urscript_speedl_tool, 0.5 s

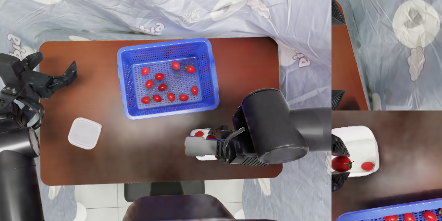R 183 647 -82, -2 100 0, 6 1 100, 27. L -323 626 193, 19 60 78, 97 2 -26, 103. Camera 788, 3 100 2, 100 -3 0

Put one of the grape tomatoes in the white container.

speedl(in_tool([-0.019, -0.036, 0.020, -0.01, -0.03, -0.14]), a=5) # right
rq_move(201) # right
speedl(in_tool([0.000, 0.000, 0.000, 0.00, 0.00, 0.00]), a=5) # left
rq_move(0) # left
